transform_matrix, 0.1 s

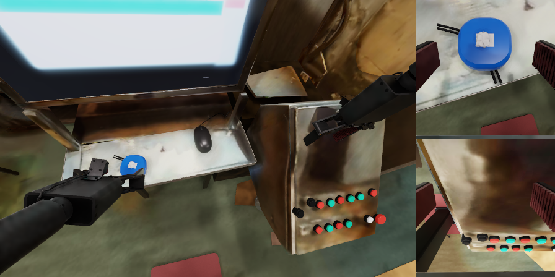R 457 -430 153, 5 2 -100, 0 -100 -2, 86. L 481 106 80, 54 -13 -83, -24 -97 0, 84. Camera 293 -39 544, 47 -18 -86, -19 -98 10
right matrix: 0.999 -0.005 0.049 0.457 -0.006 -1.000 0.017 -0.430 0.049 -0.018 -0.999 0.153; gripper: 0.086
left matrix: 0.802 -0.244 0.545 0.481 -0.204 -0.970 -0.134 0.106 0.561 -0.003 -0.828 0.080; gripper: 0.084

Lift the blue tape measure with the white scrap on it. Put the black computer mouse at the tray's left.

right matrix: 0.999 -0.004 0.049 0.455 -0.004 -1.000 0.018 -0.430 0.049 -0.018 -0.999 0.152
left matrix: 0.795 -0.252 0.552 0.478 -0.210 -0.968 -0.139 0.108 0.570 -0.006 -0.822 0.080; gripper: 0.085
